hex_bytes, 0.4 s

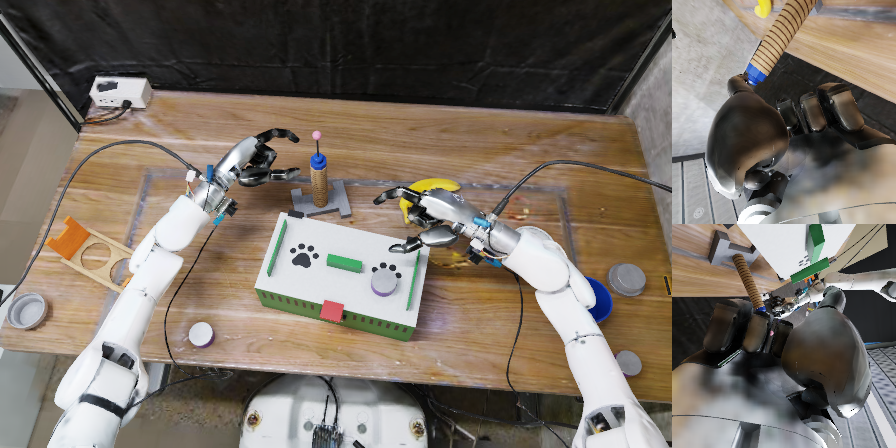R 99 811 412, -87 47 -11, 29 32 -90, 78, tips -37 -119 241, -36 -212 242, -7 -144 142, 13 -146 137, 32 -150 128. L -87 842 588, 97 25 7, -7 0 100, 62, tips -39 134 234, -41 210 235, -12 153 144, 5 159 133, 24 162 123. Camera 1038, 0 89 46, 100 0 0

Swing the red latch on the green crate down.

69C9209715E09D55953CD80B7E480280C8258058008008008008008008008008007FE8077F88008008005BF800800800800800800800800800800800800800800800
